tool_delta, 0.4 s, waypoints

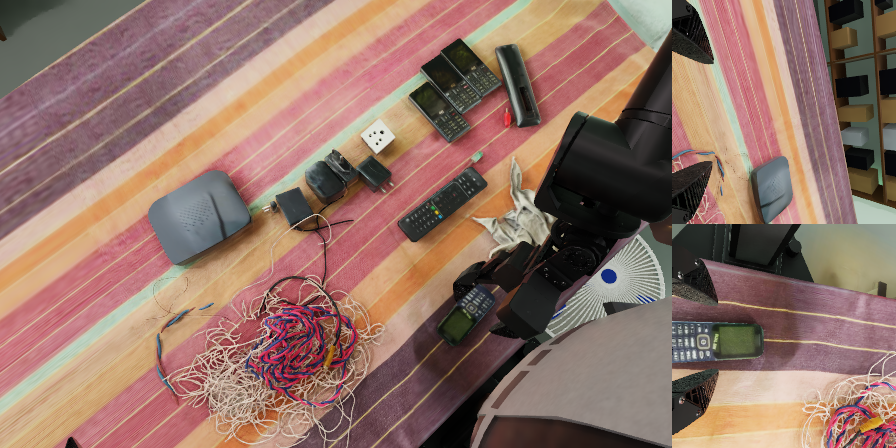R 225 727 38, -28 91 -31, -73 1 68, 65. L -347 551 -121, -27 60 75, 94 1 33, 92. Camera 771, 0 97 25, 100 0 0

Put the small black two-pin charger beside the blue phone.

R515503468500500500501
